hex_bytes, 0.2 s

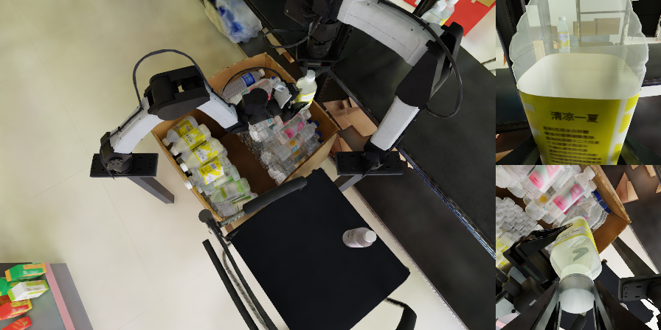R 182 638 503, 3 100 -1, 100 -3 -8, 30. L 179 757 500, 91 5 42, 42 1 -91, 48. Camera 829, 0 94 33, 100 0 0

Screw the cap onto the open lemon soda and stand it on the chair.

7F67F6803800800800BAD7FC807801800800800902
